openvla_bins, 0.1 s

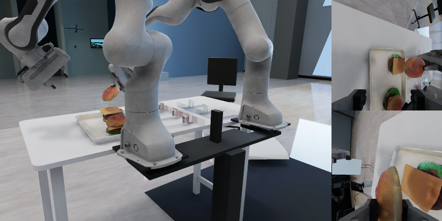R -242 -107 1169, -55 69 -47, 36 71 61, 22. L -449 -125 1034, 56 66 50, 66 -72 21, 59. Camera 349, 0 -97 -25

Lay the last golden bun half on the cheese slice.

128 131 128 128 128 128 75 128 128 128 128 128 128 193
